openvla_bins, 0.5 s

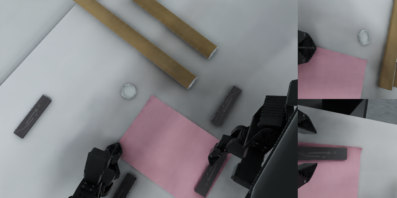R 194 180 752, -19 59 79, -87 -46 14, 57. L -93 143 820, 26 -44 86, 93 35 -10, 0. Camera 844, 0 -29 -96

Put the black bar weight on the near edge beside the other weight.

117 147 154 130 131 133 137 128 128 128 128 128 128 0
